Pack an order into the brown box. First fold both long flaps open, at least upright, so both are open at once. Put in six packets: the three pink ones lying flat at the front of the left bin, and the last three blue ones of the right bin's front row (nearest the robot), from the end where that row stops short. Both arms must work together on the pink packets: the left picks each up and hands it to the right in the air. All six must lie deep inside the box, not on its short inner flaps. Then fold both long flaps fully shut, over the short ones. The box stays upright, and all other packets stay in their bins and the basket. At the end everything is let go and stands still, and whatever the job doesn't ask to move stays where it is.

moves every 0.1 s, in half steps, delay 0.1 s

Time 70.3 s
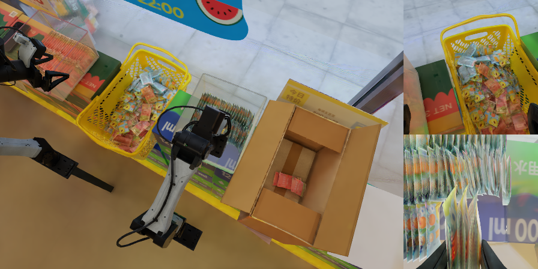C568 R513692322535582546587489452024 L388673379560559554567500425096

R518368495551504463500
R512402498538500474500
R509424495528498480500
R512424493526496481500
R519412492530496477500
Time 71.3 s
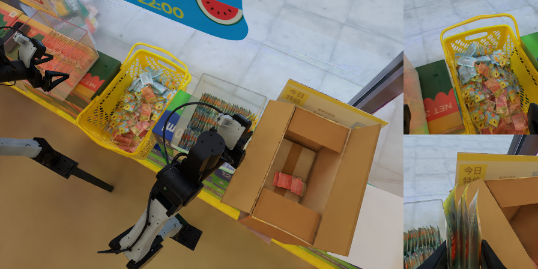C568 R534653308573533560567483428024 L388673379560559554567500425096

R585484417461524492500
R595500419452526496500
R600500416452526496500
R600516437455510497500
R600534457459494500500
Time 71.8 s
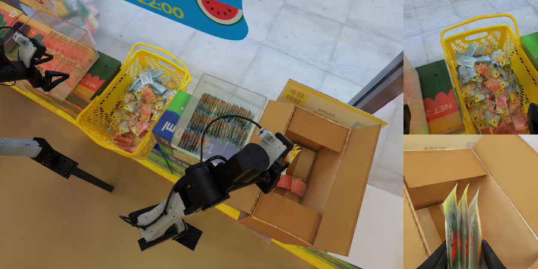C568 R557657288583549528548464420024 L388673379560559554567500425096

R589558488464474506500
R582570512469458510500
R562576535474456514500
R549582548478458519500
R530586550477466524500
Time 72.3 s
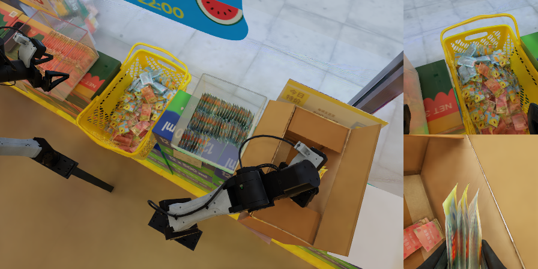C568 R576674284574564522559454434024 L388673379560559554567500425096

R517592543474472528500
R506592531470478528500
R498586522466480525500
R491588516469484526500
R492600514472488529500
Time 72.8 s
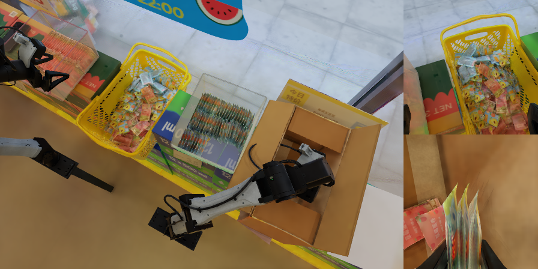C568 R578694284556582512573458446024 L388673379560559554567500425096

R494590522482490526500
R493574529493492520500
R495540532500490512500
R497514531505490504500
R497500531504490500500
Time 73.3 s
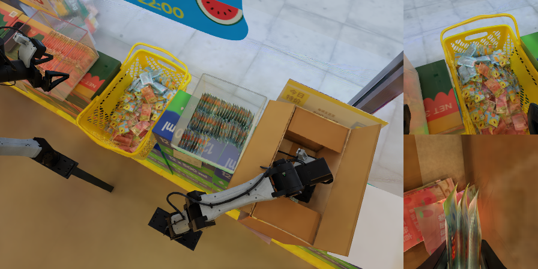C568 R578708283544589505578464449024 L388673379560559554567500425096

R497500531504490500500
R495500532504490500500
R495500532504490500500
R496500527505492502500
R498500517503494501500
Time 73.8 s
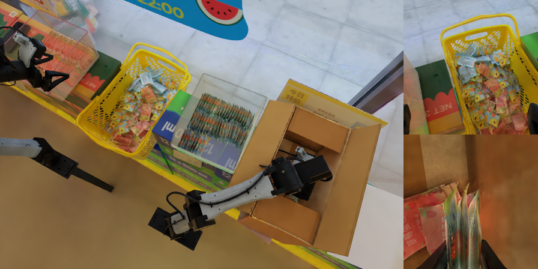C568 R577708285545589506579464451024 L388673379560559554567500425096

R500500512503496501500
R499500510
R499500507
R500500504
hold
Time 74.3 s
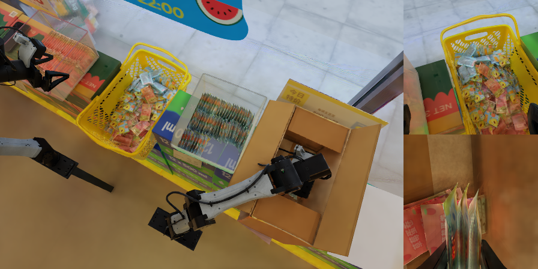C568 R577708287544589507580465451024 L388673379560559554567500425096

hold
hold
hold
R500498500500498500520
R500496500500500500520
R502496499500500500512
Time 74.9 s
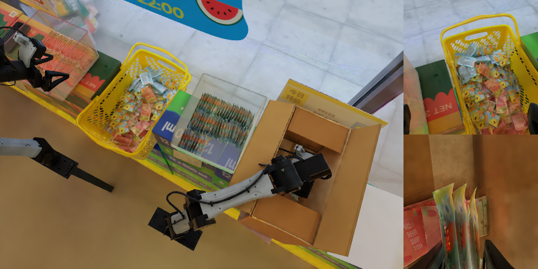C568 R577709287544590508580465452042 L388673379560559554567500425096

R498494496
R497468490498498492500
R498438488499496485500
R503400496512496473500
R506380503526496463500
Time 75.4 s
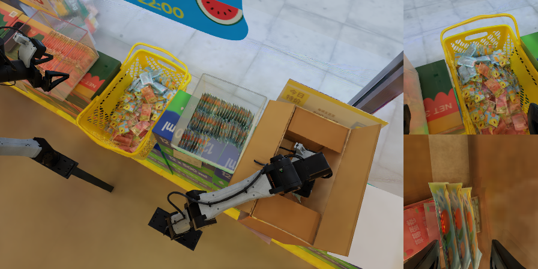C568 R578698288552584513578459453042 L388673379560559554567500425096

R498374505536498462500
R487362498543502458500
R462346484542508456500
R439344476541514457500
R406360474540526465495
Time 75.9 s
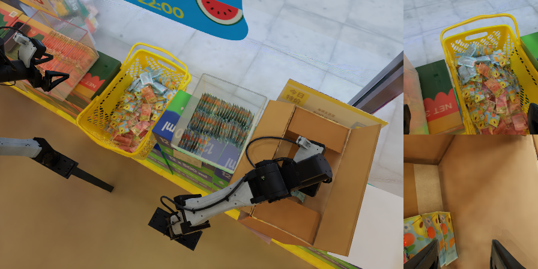C568 R576675289571564529567452443042 L388673379560559554567500425097

R383384473539536472495
R389418442557538487510
R406438415571534496513
R437464389584524509534
R457482391592508514528
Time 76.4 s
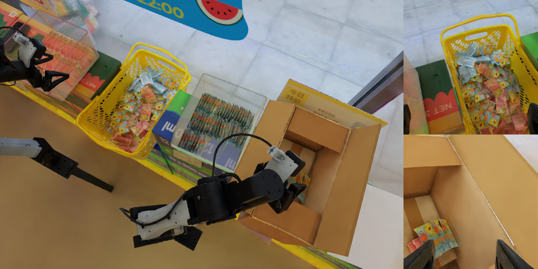C568 R556655274586542529544468416063 L388673379560559554567500425097

R481494399594488513533
R493496408593472508521
R522498420575460505511
R548502429559454500500
R570504444538460495500
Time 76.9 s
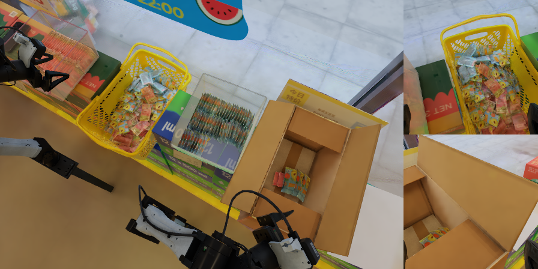C568 R561656247582528549547516413096 L388673379560559554567500425097

R573500454521470489500
R563490491509480488500
R559488511503486489500
R537490543503490494500
R522492565504492500500
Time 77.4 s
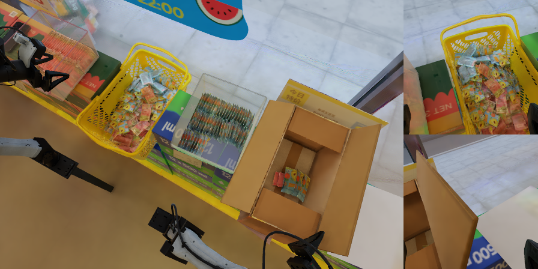C568 R577657243576518563560518422096 L388673379560559554567500425097

R478494560505498509500
R437486548503504510500
R411478542494510510500
R403476548488512511500
R417492557483518519500
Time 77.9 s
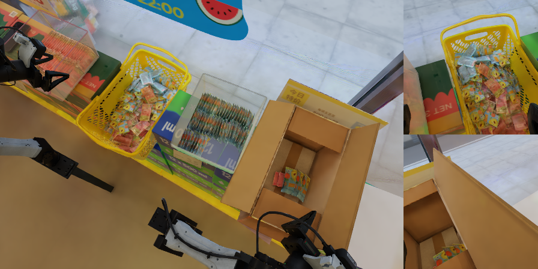C568 R568657254573525564558526423096 L388673379560559554567500425097

R429504562477524521500
R452518567478532523500
R473528563482540521500
R500542546489546522500
R524552528495548523500
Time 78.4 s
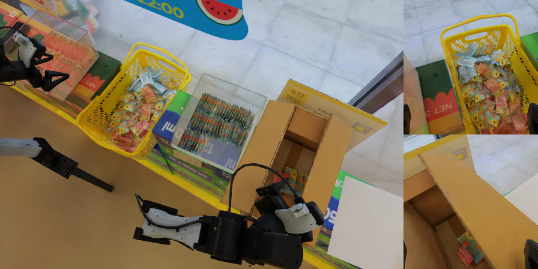C568 R558658274574540554550521416096 L388673379560559554567500425097

R535554515496546523500
R536550512498544517500
R529544503499536510500
R518542495499528507500
R505526484500522504500
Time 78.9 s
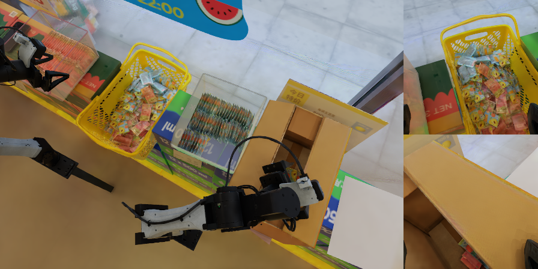C568 R564667281578547541534523409096 L388673379560559554567500425097

R496514484500516504500
R496514484500512504500
R496514484500512504500
R496514484500510504500
R496514484500510504500
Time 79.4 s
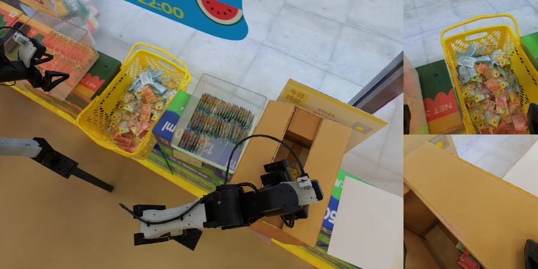C568 R564667281580547539532522408096 L388673379560559554567500425097

R496514484500510504500
R498512488500508504500
R500512491499506507500
R502512495498504505500
R503508496
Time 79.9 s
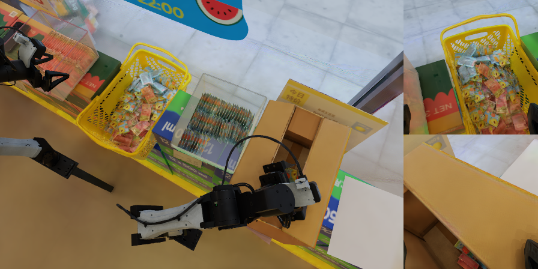C568 R564667280580546537530522407096 L388673379560559554567500425097

R503508496
R503508496
R503508496
R503508496
R503508496
R504508498
R504506498
R503506496
R503506496
R484488504492496489495
R463470511481490474495
R427458537473486462492
R397446565471480454492
